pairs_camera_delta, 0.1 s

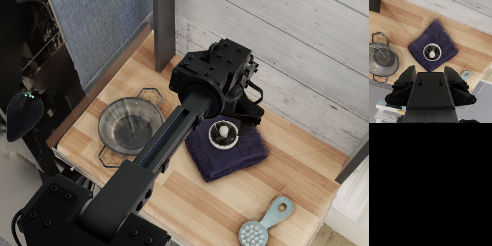R 50 -3 717, 0 41 91, 96 24 -11, 55. Camera 764, 0 -41 -91

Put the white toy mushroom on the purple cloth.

done
